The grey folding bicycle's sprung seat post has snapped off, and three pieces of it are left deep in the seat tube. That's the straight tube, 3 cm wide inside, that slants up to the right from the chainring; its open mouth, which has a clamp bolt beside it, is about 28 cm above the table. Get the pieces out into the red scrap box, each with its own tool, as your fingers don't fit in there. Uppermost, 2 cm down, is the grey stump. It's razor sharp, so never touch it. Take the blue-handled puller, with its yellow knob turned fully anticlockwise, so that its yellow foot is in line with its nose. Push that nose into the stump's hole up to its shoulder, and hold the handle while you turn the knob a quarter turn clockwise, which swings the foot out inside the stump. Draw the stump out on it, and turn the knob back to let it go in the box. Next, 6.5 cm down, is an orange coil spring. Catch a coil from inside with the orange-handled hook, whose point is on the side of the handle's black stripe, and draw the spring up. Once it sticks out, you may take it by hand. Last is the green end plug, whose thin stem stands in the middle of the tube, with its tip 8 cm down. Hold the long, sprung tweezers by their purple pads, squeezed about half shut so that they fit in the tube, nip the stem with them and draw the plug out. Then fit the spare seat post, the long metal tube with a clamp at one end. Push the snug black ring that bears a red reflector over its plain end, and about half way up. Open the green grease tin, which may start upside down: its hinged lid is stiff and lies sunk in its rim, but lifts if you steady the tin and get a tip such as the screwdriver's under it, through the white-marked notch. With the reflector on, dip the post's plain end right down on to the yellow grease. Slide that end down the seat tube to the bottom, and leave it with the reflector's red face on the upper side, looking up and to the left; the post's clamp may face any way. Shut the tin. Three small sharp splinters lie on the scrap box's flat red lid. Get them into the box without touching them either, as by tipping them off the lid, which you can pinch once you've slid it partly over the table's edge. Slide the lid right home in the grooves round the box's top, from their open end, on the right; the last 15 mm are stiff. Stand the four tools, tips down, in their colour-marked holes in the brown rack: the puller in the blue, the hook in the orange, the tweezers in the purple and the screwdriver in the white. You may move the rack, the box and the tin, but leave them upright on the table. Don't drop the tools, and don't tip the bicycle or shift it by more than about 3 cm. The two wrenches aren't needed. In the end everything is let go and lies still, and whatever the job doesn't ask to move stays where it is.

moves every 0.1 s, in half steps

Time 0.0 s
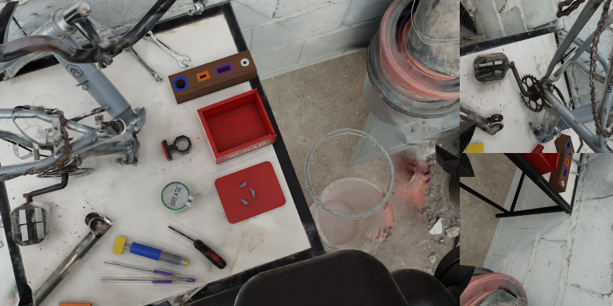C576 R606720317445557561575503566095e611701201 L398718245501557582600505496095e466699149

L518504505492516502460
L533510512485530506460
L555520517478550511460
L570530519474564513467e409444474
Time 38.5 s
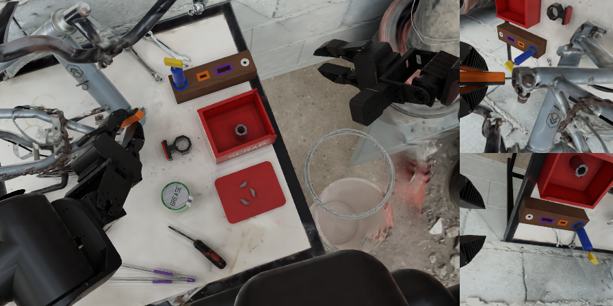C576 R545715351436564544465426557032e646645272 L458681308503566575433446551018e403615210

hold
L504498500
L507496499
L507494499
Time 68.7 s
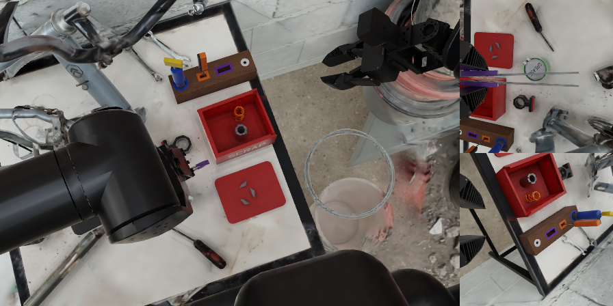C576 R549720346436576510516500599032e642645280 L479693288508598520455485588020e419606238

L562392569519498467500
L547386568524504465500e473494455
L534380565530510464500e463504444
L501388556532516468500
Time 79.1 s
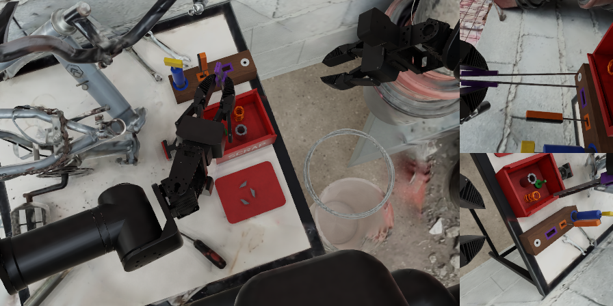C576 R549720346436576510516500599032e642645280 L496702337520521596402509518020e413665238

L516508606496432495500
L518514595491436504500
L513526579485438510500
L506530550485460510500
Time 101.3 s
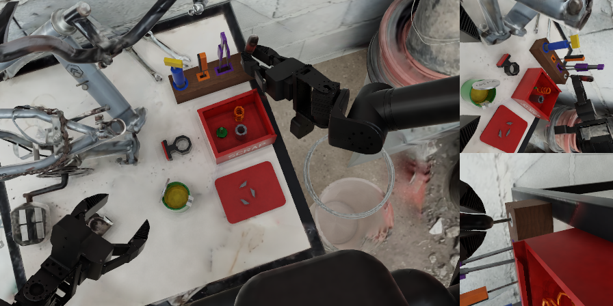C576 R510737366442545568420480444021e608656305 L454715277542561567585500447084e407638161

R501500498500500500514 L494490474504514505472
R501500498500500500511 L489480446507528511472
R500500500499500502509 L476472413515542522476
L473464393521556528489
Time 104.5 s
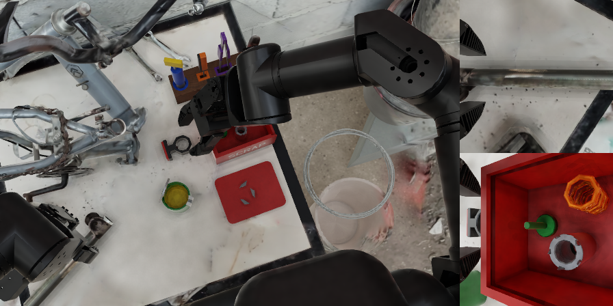C576 R476750319456588484535501406060e564641310 L422749261500600500423500564056e398638210

hold
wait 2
R492524498 L495518493
R485548494498502499500 L492534486
R483550490 L491544483
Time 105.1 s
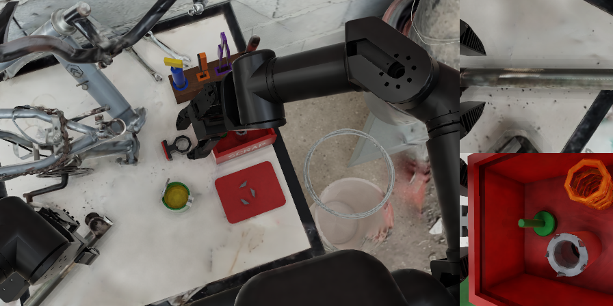C576 R474756317456588483535500406060e562645309 L421754260500600500423500564056e398640210

R486538497 L494544490
R492518502502502501464e501530498 L498536495
R498508503502500501464e512522500 L498526495
R497500501499502502472 L499512497499502502460
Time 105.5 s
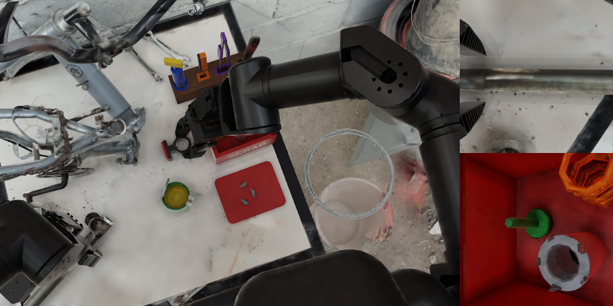C576 R473759317456589484535500406040e562650309 L421760259500600500423500564053e398642212

R498498499500500500486 L497504498499502502460
R501500503500500500486 L498502499500500500461
R499500502500500500486 L498502499500500500479
L499502497500500500483
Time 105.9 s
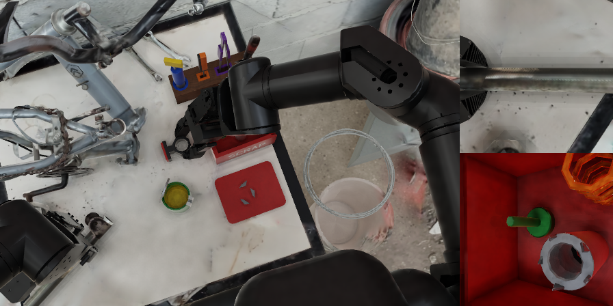C576 R473759317456588484535500406040e562650309 L421760260500600500424500565028e398642212

L499502497500500500483
L499500497500500500483
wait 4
R500468500 L498470499
R500436500 L500440500
R511396501500498504490 L514428503508492491490
R527382497500494509490 L526434499513486482490
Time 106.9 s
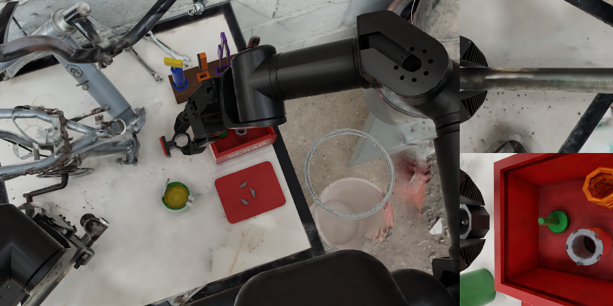C576 R475746317455588483535500406040e568641310 L422750257504600501421503562028e398641202

R546370496500490512490 L548442481520472465490
R553366488499486513490 L567442478527460453490
R555364488500484516490 L578442484528452447490
R557364484502484517490 L578438496527452449490
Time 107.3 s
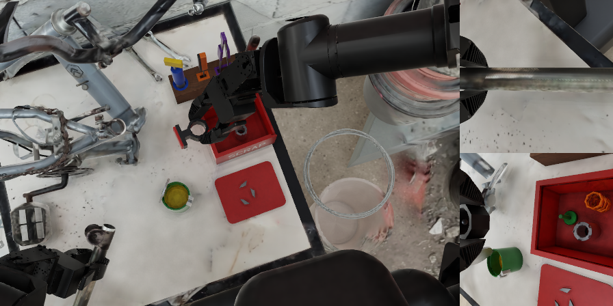C576 R484723316450584479543503410040e585627310 L434741252530594518411520542028e401650175

R560366479503484520490 L576438511526450450490
R560366474502482522490 L578438521524448449490
R563372469503478523490 L577440534520450449490
R564374465505476524490 L579442543516450447490
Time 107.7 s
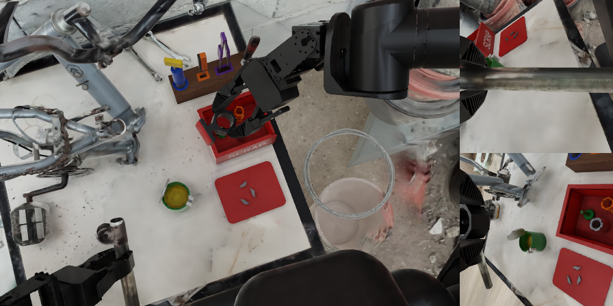C576 R499693310441575472555512417040e611619301 L452729256550571549415552511028e415664154

R569380454509474526490e610492436 L583446556509452443490
R572384449512472527490e609506429 L587450561501456441490
R580402432518470529490 L584458566489460439490
R584416421524468530490 L587464565481466436490
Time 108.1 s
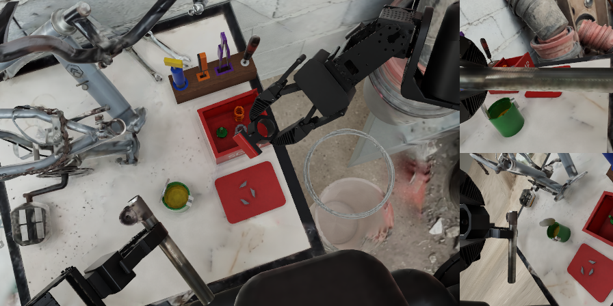C576 R512674301434568467565529430040e631621288 L467720267556552564440579488028e420670151

R589456403538468526490 L584474563470474439490
R589486396549472523490 L584480559462478442490
R568516403546480512490 L580488554457482446490e468532581
R549532425541490505490 L580490550454488447490e495562573
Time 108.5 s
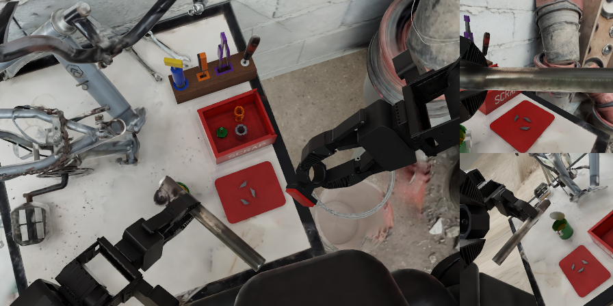C576 R530670283431568475571556456040e650643266 L484717279564544563482588457028e412674164

R514538462522496501490 L579490551452488447490
R483536490 L576490552451488449490
R485524498 L576490548452488450490
R498510496 L574492549455486454490
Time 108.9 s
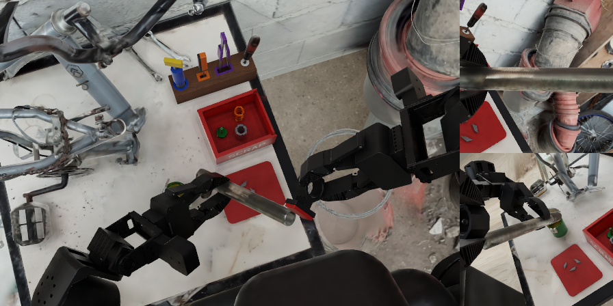C576 R530676280431570480571560463040e651648261 L501718289575540553521562424028e421693177

L556492539467488465490
L540490527479490477490
L516492516491494488490
L506490506
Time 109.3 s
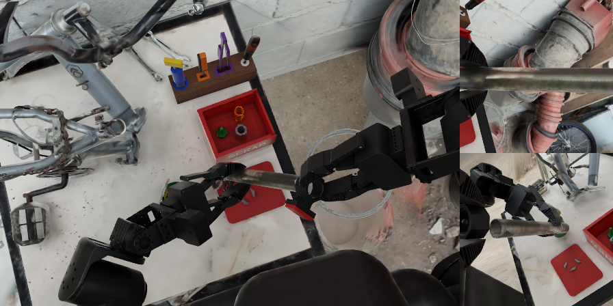C576 R530677279431570480571560463040e651648261 L508718293577536552533546418028e428701181

L499490502
L498492503
L498492503
L499492502
L499494502
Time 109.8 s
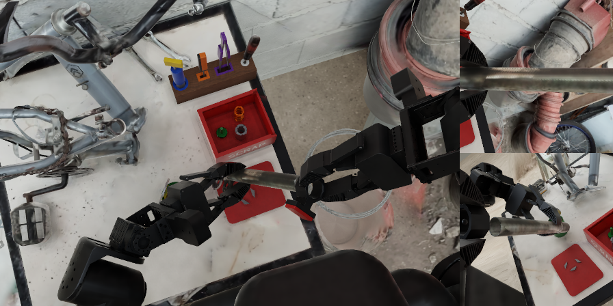C576 R530677279431570480571560463040e651648261 L507717293578536552533547418028e428701181

L499496502
hold
hold
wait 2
R500508504
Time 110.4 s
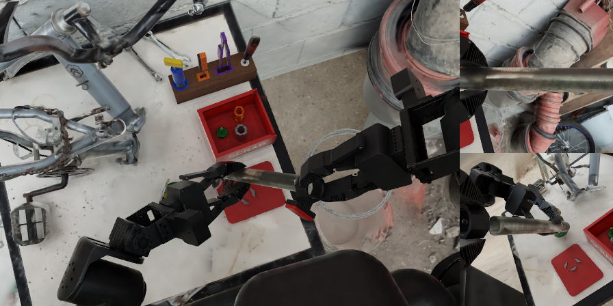C576 R530677279431570480571560463040e651649261 L507717293578536552533547418028e428701181

R500518512
R497520510
R494516506
R491514504
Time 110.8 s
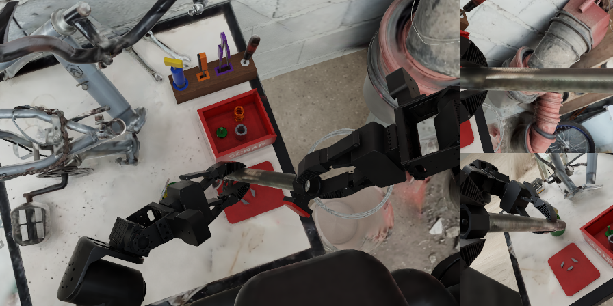C576 R530680281431570480571560463040e651648261 L507717293578536552533547418028e428701181

R491514504
R492514502
R491514504
R495508502
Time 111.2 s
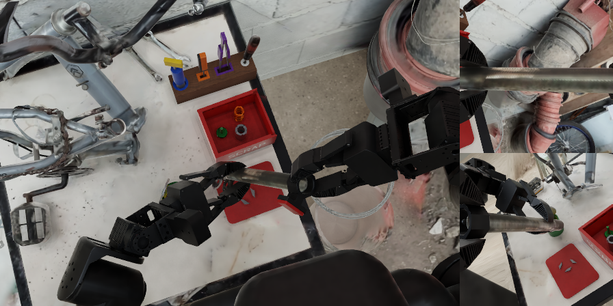C576 R528683282431569480571560463040e650646264 L507717293578536552533547418028e428701181

hold
hold
hold
R494510503
R484520507
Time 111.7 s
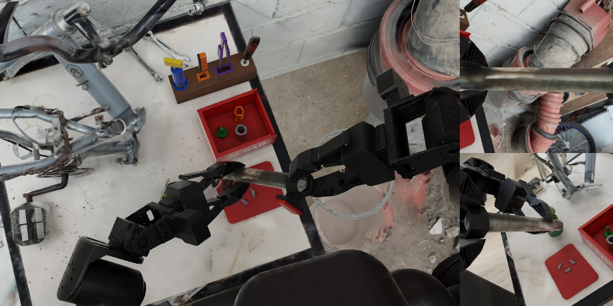C576 R527684282431569480571560463040e649645266 L507717293578536552533547418028e428701181

R476536510
R473544512
R469552515
R467556518
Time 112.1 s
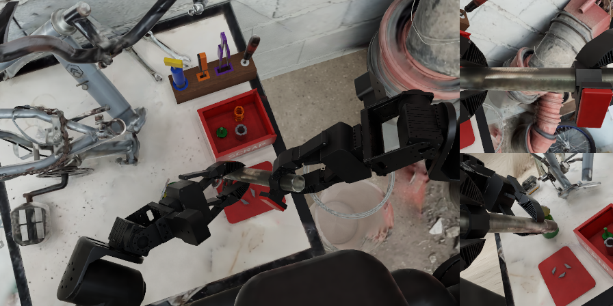C576 R522691285430569480571561463040e646639273 L507717294577536552533547418028e428701181

R465560517
R464560519
R466560520
R466560520
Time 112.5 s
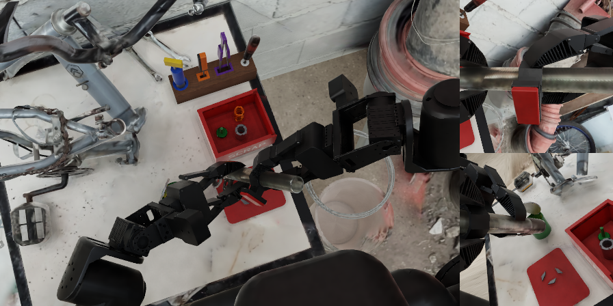C576 R513704288431569480571560463040e635632287 L507717293578536552533547418028e428701181

R470552517
R473544515
R485524510e470488524
R495508504e485488510
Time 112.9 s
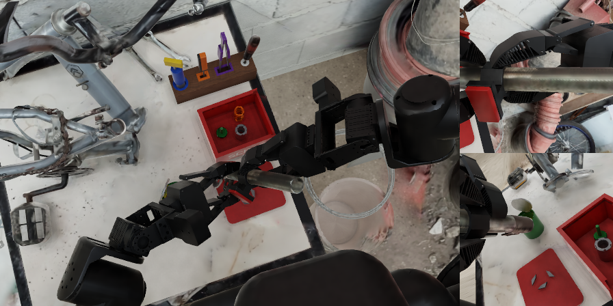C576 R509711290431569480571560463040e627630294 L507717293578536552533547418028e428701181

hold
hold
hold
hold
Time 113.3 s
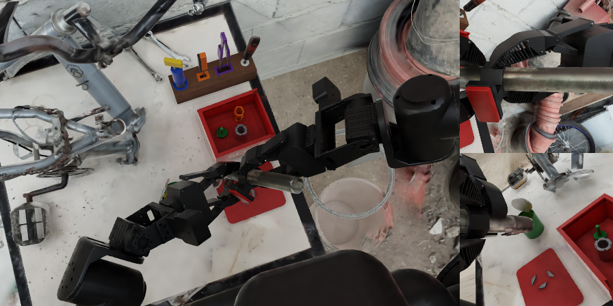C576 R509711290431570480571560463040e627630294 L507717293578536552533547418028e428701181

R499500502500500500524
R499500502500500500524
R499500502500500500520
R500498500500500500508
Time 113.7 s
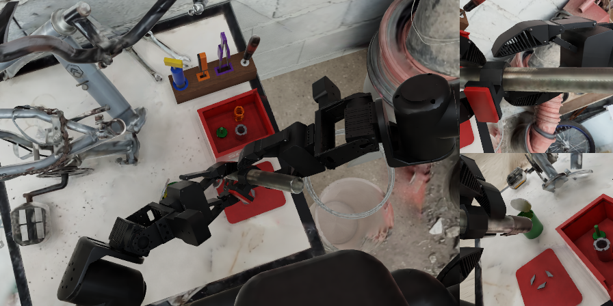C576 R509711291431570480571560463061e627629294 L507717293578536552533547418028e428701181

hold
hold
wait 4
R522478506
R544456511
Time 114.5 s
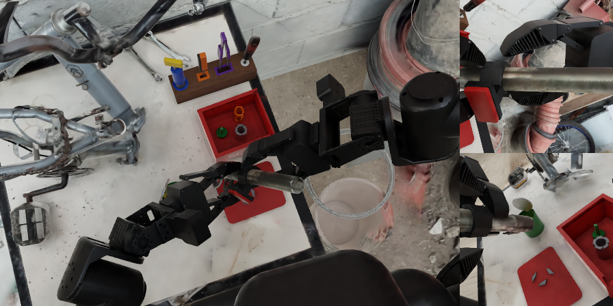C576 R511710291432570479572559463062e629630292 L507717293578536552533547418028e428701181

R552444518499502502500
R554442519497504501500
R539468517477520501500 L492494498512502511490
R521492512458536501500 L485486498523504524490
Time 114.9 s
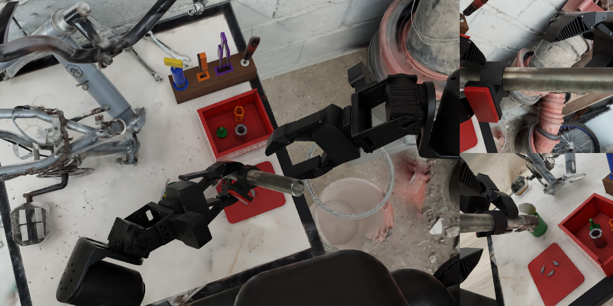C576 R521700294429567478567554450062e642635279 L506716293576537553530553421028e426700181

R522510510447544500500 L475478495538506538490
R524510507443548500500 L469470494550508546490
R526508508439548498500 L466470490553508553490
R526502503439546498500 L466470490553508553490
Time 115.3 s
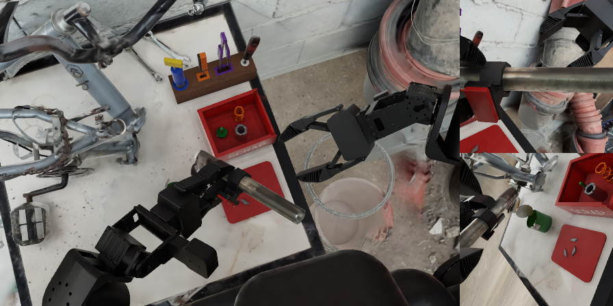C576 R526701295422558477543524413062e646642272 L500710293565540564503583445028e418691178

R527500506439544498500 L467470488552508550490
R525498505437542497500 L465472492551508552490
R525498509438540492500 L466472490551508552490e474448474
R526496515439540491500 L465470492553508553490e479448472
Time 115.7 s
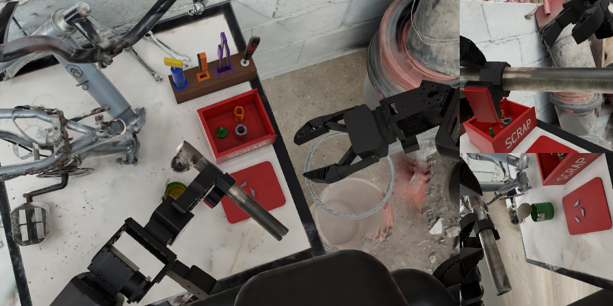C576 R531700295416549476515478404062e649646266 L493704291554536576466592481028e412680174

R527496517439540491500 L466472490551508552490
R527498517437538490500 L465470492552508550490
R526500519435536489500 L465470492552506550490
R526500524435536489500 L464472491551506552490
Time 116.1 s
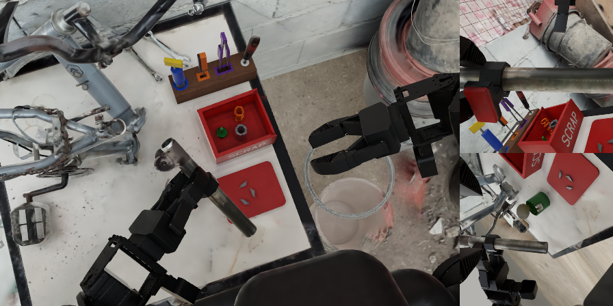C576 R535699298413544476488435425062e649646266 L485697290548523585434573517028e408669169

R526504526435536489500 L466472490551506552490
R526508526434536490500 L466472490552506550490e510480466
R526514526432536494500 L464474491552506550490e518496460
R527518529431534496500 L457474494552504550490
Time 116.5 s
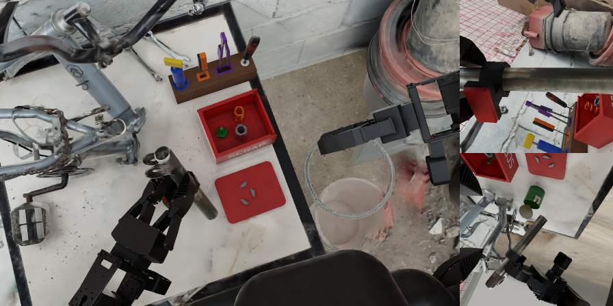C576 R539699302409536479471409469062e648644269 L479691288547507588415532543028e409664163

R526522531432534498500 L463474497546504544490
R525524533433536501500 L465478496542504540490
R527528529433536506500 L478510499526502524490
R527530529432536510500 L487544502511500509490
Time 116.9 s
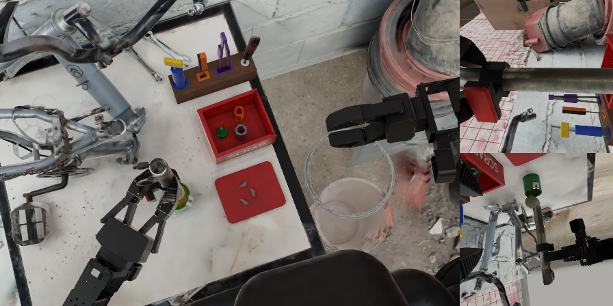C576 R543701308404525487473405516062e646644272 L474689287549497587413502549028e412666159

R529534526432536510500 L497556501
R528536523431534509500 L497550501
R529536518433534508500 L499526502
R529536514435532505500 L498506503
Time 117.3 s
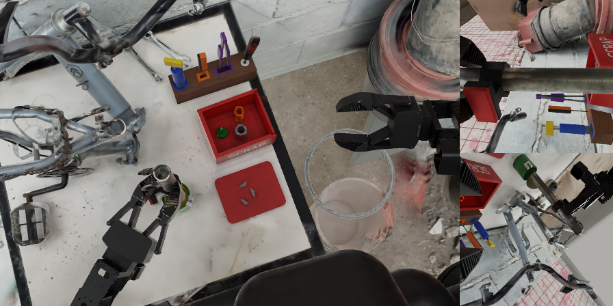C576 R547705314401513503492423564062e645645275 L474700287549497587413501549028e414672160

R524528507451524502500 L499494502
R517520503467516502500 L497496501
R507508499485508503500 L498496499
R502504497 L500496500
